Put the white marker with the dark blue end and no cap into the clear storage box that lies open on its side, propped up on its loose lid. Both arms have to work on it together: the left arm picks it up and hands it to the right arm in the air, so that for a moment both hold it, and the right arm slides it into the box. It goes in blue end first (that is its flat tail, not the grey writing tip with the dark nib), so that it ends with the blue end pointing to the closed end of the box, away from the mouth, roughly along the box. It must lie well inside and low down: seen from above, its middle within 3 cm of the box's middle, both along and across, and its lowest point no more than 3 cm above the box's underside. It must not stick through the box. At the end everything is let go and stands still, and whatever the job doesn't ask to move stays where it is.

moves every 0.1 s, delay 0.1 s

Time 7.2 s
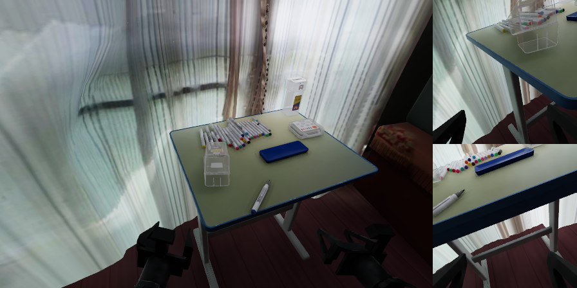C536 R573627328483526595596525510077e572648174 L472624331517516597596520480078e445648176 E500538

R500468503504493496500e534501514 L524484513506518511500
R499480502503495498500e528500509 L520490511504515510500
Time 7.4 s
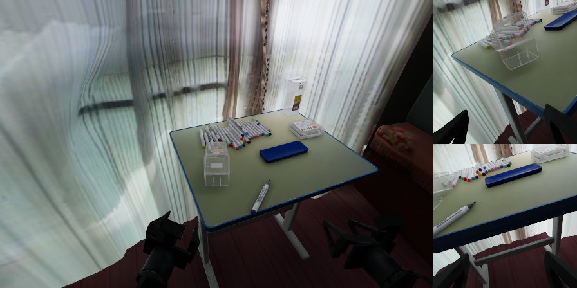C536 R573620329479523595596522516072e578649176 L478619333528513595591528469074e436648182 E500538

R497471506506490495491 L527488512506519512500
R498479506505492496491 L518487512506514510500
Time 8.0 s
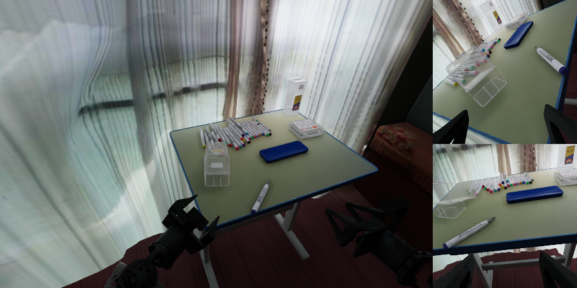C536 R570607331463516591593514535059e596648185 L494613339559513580566549443070e416646205 E500538

R494475512508486494494e549489527 L522487514506516510500
R497480509506490495500 L520487513506515510500
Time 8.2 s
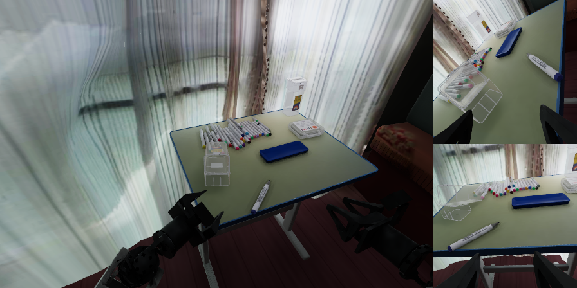C536 R568604333456514588590510543051e604647189 L499612341567514573555555438065e412645213 E500538

R498480509506491496494 L519488512505515511500
R500488506504495497494 L515489511505514512500
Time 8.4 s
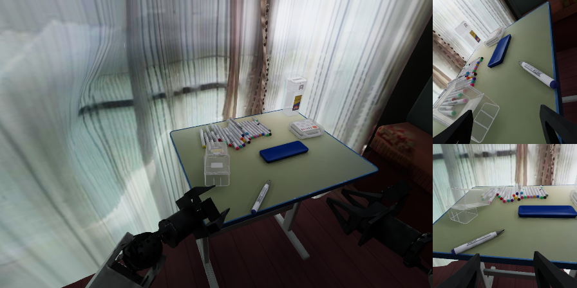C536 R569599335451511586587505549050e609645193 L504610342574517565544560434065e409643222 E500538

R497486507504492497500 L515489511505514513500
R498489505503494498500 L514490512505513513500
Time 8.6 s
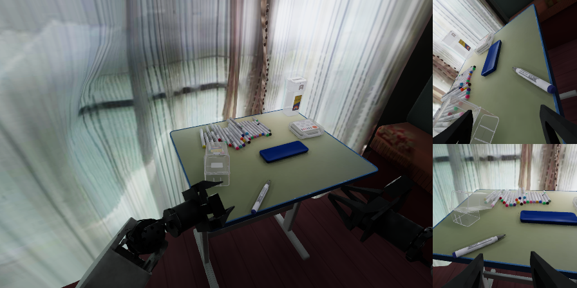C536 R568598335447511584585503553045e612645196 L507609343579522558532565431065e406640230 E500538

R499491504503496498500 L512491511504513514494
R500496502 L508492510504511515494
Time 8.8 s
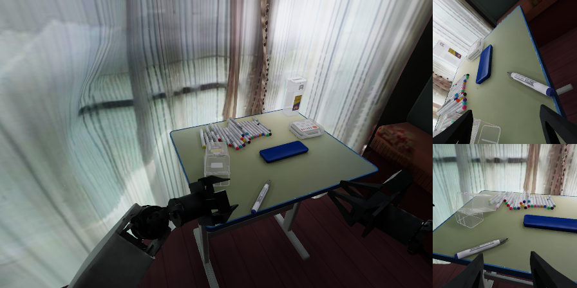C536 R567595336445510583583500556045e615644198 L511608344582529550519569430063e404637238 E500538

R500498502 L506493509504510516500
R500498502 L506494508504510516500
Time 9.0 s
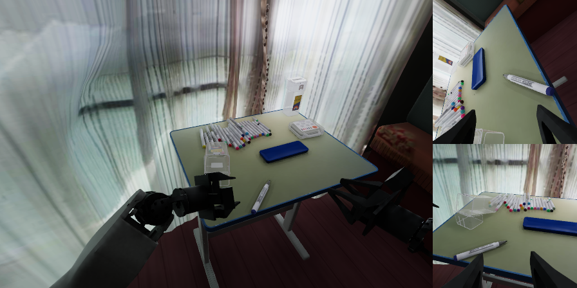C536 R567595336444509583583500556045e615644198 L512608345582535546509571430059e403634244 E500538

Re508496501 L507495508503510516500
Re508496500 L504495508503509516500
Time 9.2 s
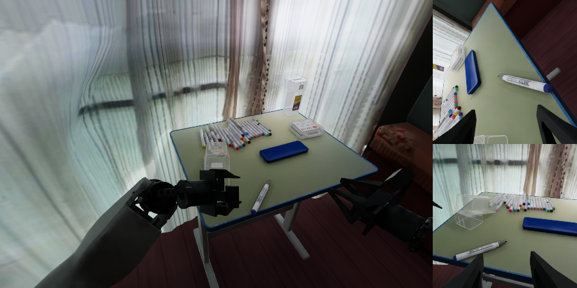C536 R567595337444509583583501556045e616643198 L514608346580546539492573432059e402629253 E500538

L505494508504509517500
L504494508504509517500
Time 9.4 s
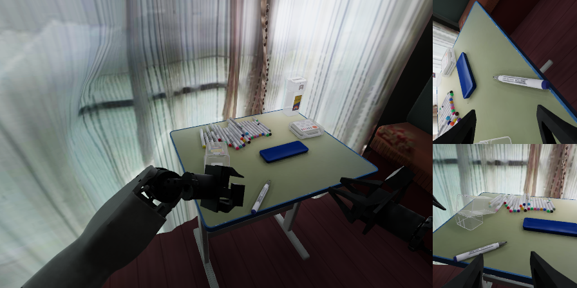C536 R567595337444510582583500556045e617643199 L515609346577554534479572434059e402626260 E500538

L506494508503510517495
L505494508503509516495
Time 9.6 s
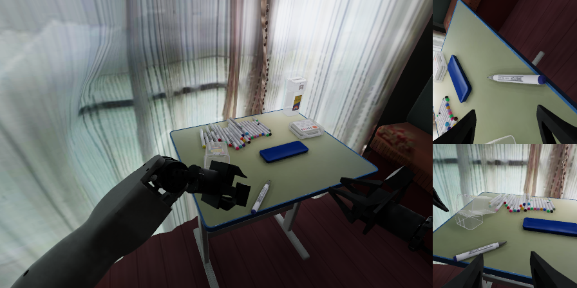C536 R567595337444509582583500556045e617643199 L516609347571564530465569437058e402621267 E500538

L507493508504510517500
L507494506504509516500
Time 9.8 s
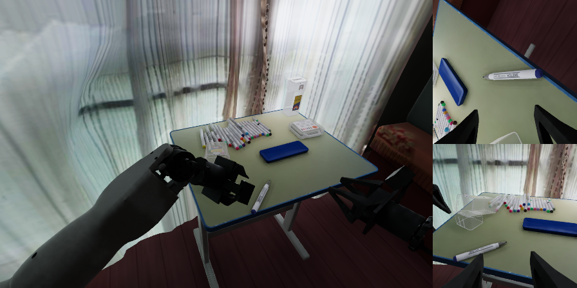C536 R567595337444509582583500556045e617643199 L517609348565571526453565440054e404617273 E500538

L510494508504513523500
L512494509504517529500
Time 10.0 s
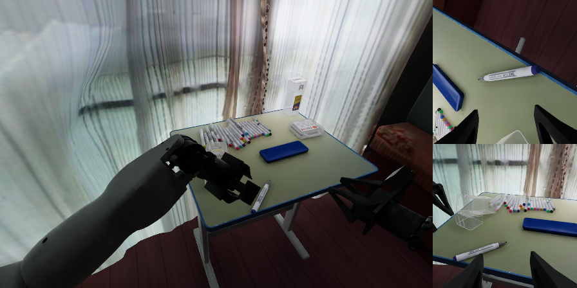C536 R567595337444509582583500556045e617643199 L518610348557579523441559445054e406613280 E500538

L515493511505521536495e534449562
L518490513506524540495e540438567
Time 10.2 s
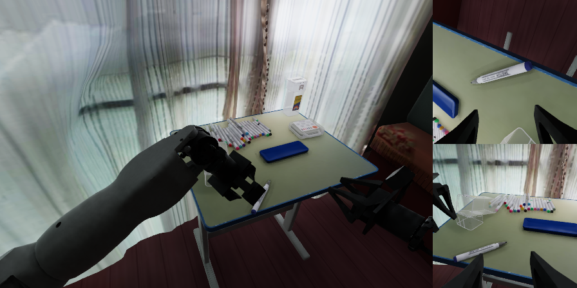C536 R567595337444509582583500556045e617643199 L520611349547586519428549452052e410609287 E500538

L518491513507527545494e546429568
L518491516508530550500e552417569
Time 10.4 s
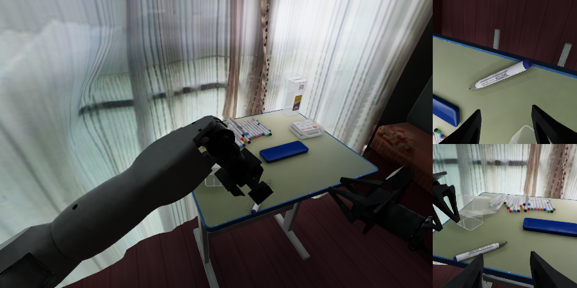C536 R567595337444509582583500556045e617643199 L522611349536592516417539460048e414603293 E500538

L519492517510535549500e551413565
L521492519511541547500e550409559
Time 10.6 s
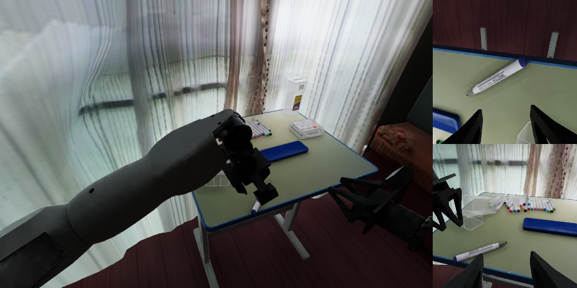C536 R567595337444509582583500556045e617643199 L523611349526595515410530467047e417598298 E500538

L521494521513549538500e539416548
L522497522513556529500e528424538
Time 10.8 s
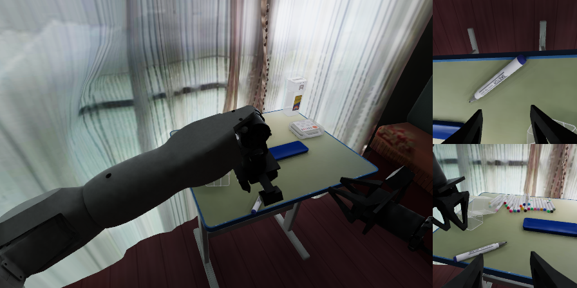C536 R567595337444509582583500556045e617643199 L526612350515598515404518481047e422591304 E500538

L521501522511557519500e517435528
Re505497499 L520504520508556510500e507448518
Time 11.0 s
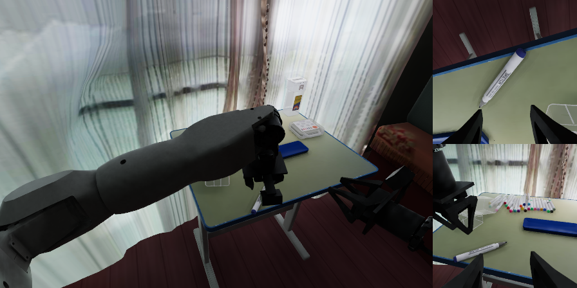C536 R567595337444509582583500556045e617643199 L530613352507598518401505512047e425581309 E500538

Re505497499 L514507515504543505500e501461511
L507510510502529502500e498474506
